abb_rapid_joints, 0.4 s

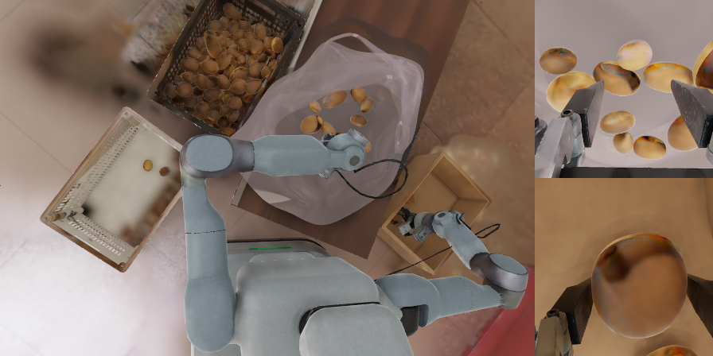R joints -58 10 -44 67 -39 29 -1, 117 -585 35, 2 17 -99, 81 57 11, 70. L joints -23 -86 69 -90 33 -35 61, 412 -201 356, 17 -26 -95, 64 76 -9, 54. Camera 308 200 1468, -1 -15 -99, -2 -99 15
T_ROB_R: MoveAbsJ [-57.8,10.5,-44.3,66.7,-38.9,28.9,-1.5], vmax, fine, tool0;
T_ROB_R: g_MoveTo 69.7;
T_ROB_L: MoveAbsJ [-23.3,-86.3,69.1,-90.1,33.1,-34.7,60.7], vmax, fine, tool0;
T_ROB_L: g_MoveTo 53.7;

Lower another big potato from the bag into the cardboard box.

T_ROB_R: MoveAbsJ [-57.7,10.5,-44.4,66.7,-38.9,29.1,-1.4], vmax, fine, tool0;
T_ROB_R: g_MoveTo 34.8;
T_ROB_L: MoveAbsJ [-23.2,-86.4,69.4,-89.9,33.2,-34.6,60.5], vmax, fine, tool0;
T_ROB_L: g_MoveTo 54.1;
